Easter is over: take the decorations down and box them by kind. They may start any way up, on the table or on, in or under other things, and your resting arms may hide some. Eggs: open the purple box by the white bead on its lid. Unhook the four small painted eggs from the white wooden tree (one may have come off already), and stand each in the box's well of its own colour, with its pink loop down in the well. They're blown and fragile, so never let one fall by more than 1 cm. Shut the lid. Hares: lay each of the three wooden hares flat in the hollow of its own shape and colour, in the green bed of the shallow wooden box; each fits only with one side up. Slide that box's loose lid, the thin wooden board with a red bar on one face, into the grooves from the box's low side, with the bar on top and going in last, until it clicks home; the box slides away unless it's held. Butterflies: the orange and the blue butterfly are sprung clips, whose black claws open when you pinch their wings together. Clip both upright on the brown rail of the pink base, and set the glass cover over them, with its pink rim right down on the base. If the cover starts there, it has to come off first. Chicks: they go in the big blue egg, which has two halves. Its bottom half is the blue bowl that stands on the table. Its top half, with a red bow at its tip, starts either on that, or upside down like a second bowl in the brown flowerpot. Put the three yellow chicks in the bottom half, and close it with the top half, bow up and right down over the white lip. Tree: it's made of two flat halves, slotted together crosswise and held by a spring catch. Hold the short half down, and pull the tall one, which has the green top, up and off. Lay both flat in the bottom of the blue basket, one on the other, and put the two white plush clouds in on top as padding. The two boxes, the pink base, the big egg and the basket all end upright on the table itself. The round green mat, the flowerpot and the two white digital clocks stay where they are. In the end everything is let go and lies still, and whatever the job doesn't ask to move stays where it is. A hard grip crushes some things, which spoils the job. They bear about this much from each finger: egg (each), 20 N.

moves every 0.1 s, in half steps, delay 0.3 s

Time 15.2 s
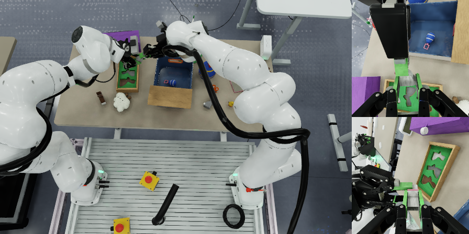C567 R457738436417556504555579527023e570665340 L454741434554579529511527404034e380649314

L498500501500500500467
hold
R501500502502500499515
R501498502502500499515
R501500502500500500515
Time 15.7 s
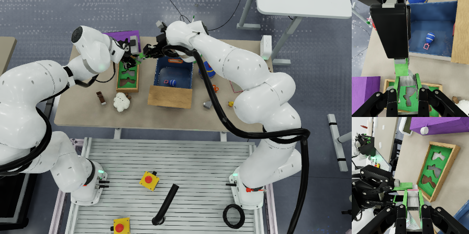C567 R457738436417556504555579527023e570665340 L453741434554579529511527404033e380649314

R499500498500500500508
R513490498 L504500499
R528480498
R541472496 L483506507497500507490
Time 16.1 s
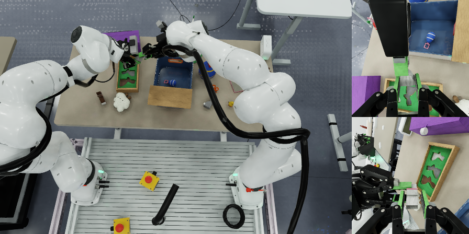C567 R458738436417556504555579527038e570665340 L453741435554579529511527404033e380649314

R540474494 L464512515493500515490
R533480494 L450534530487500524490
R531482495 L450550540485500528490
R518488497 L450568547483502534490
